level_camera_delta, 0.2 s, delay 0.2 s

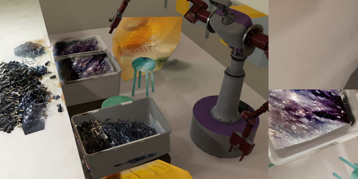R -196 936 2271, -47 88 8, 3 -7 100, 92. L 731 1543 1418, -21 97 -12, -52 -1 85, 92. Base. Camera 1077, 0 56 83, 100 0 0

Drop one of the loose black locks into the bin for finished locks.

R500500500 L500500500500500500500 B519494516
